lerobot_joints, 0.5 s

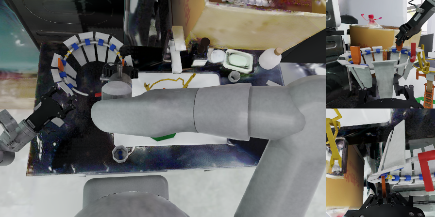R joints 131 8 -122 -106 -6 14 62, 475 16 229, 70 -4 -71, 6 100 0, 6. L joints -13 74 56 -105 -63 -44 -16, 410 179 168, 67 -72 17, -73 -68 0, 32. Camera 138 10 881, 30 -15 -94, -5 -99 15
{"right_j1.pos": 130.8, "right_j2.pos": 8.3, "right_j3.pos": -122.0, "right_j4.pos": -106.5, "right_j5.pos": -5.9, "right_j6.pos": 14.4, "right_j7.pos": 61.9, "right_grip.pos": 9, "left_j1.pos": -12.6, "left_j2.pos": 73.9, "left_j3.pos": 55.6, "left_j4.pos": -104.9, "left_j5.pos": -62.8, "left_j6.pos": -43.9, "left_j7.pos": -16.4, "left_grip.pos": 46}

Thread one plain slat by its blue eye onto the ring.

{"right_j1.pos": 131.0, "right_j2.pos": 8.3, "right_j3.pos": -121.8, "right_j4.pos": -106.4, "right_j5.pos": -5.9, "right_j6.pos": 14.5, "right_j7.pos": 61.9, "right_grip.pos": 0, "left_j1.pos": -13.5, "left_j2.pos": 73.3, "left_j3.pos": 55.3, "left_j4.pos": -103.2, "left_j5.pos": -64.1, "left_j6.pos": -43.3, "left_j7.pos": -19.3, "left_grip.pos": 64}
